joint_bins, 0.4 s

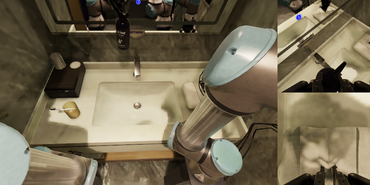R joints 57 -91 131 -132 -93 -34, 402 -456 81, 1 -7 -100, -3 100 -7, 17. L joints -103 -84 -80 -84 77 -151, 464 32 498, 31 -30 -90, -71 -71 0, 28. Camera -111 -1 763, 60 -5 -80, -4 -100 3

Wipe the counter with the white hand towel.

125 123 133 128 128 125 1 128 128 128 128 128 128 1
